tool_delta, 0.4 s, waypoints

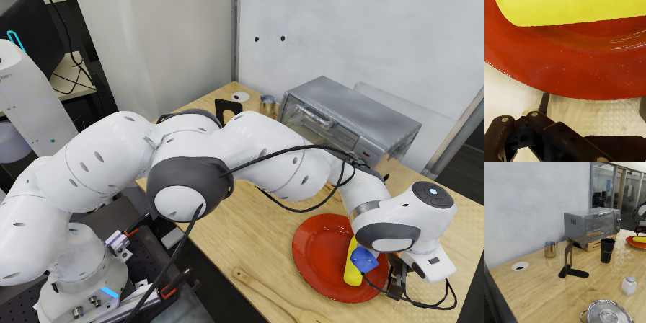R 397 726 269, 14 99 -8, 47 0 88, 88. Camera 732, 0 71 70, 100 0 0

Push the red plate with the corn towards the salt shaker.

R567501488500500500501
